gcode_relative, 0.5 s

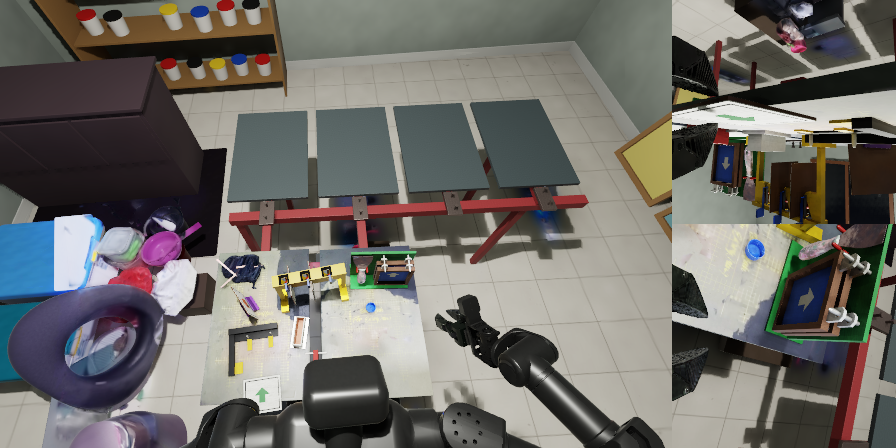R 313 -353 232, 55 17 -82, 29 -96 0, 29. L 58 303 3, 85 -50 -18, 16 -8 98, 26. Camera 66 -2 1351, 48 0 -88, -4 -100 -2

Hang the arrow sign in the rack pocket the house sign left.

T1 G91 G1 X0.0 Y0.0 Z0.0 A0.0 B0.0 C0.0 S29.6
T2 G91 G1 X0.2 Y0.5 Z0.1 A-0.2 B-0.1 C0.1 S0.0
